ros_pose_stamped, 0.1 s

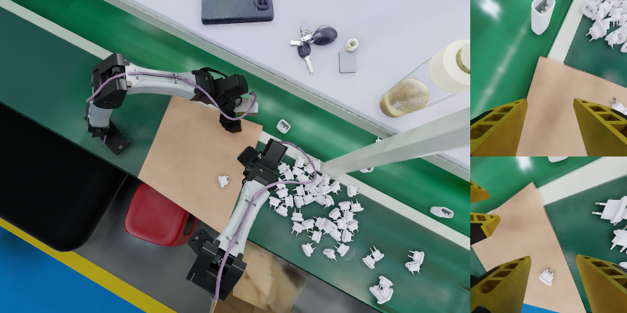R 328 -159 102, 18 28 -94, 12 -96 -26, 65. L 397 -10 71, 18 -51 -84, -69 -68 27, 64. Camera 198 -199 967, 11 11 -99, 75 -67 0
right_pose: {position: {x: 0.3282, y: -0.1589, z: 0.1017}, orientation: {x: -0.985, y: -0.046, z: -0.099, w: 0.137}}
right_gripper: {position: 0.0646}
left_pose: {position: {x: 0.3967, y: -0.0100, z: 0.0714}, orientation: {x: 0.897, y: -0.339, z: 0.182, w: 0.217}}
left_gripper: {position: 0.0639}

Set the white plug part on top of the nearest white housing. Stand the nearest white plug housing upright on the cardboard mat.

right_pose: {position: {x: 0.2675, y: -0.1594, z: 0.0872}, orientation: {x: -0.991, y: 0.090, z: 0.052, w: 0.078}}
right_gripper: {position: 0.0641}
left_pose: {position: {x: 0.4655, y: -0.0398, z: 0.0729}, orientation: {x: 0.789, y: -0.465, z: 0.285, w: 0.282}}
left_gripper: {position: 0.0637}
